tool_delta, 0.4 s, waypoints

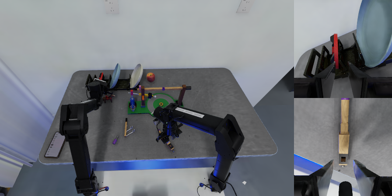R 134 770 325, 9 98 -15, 85 1 53, 35. L -311 721 703, -12 35 93, 91 41 -3, 22. Camera 832, 1 78 63, 100 -1 0

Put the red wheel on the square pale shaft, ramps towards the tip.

R499500499500500500501 L509489520506502499501
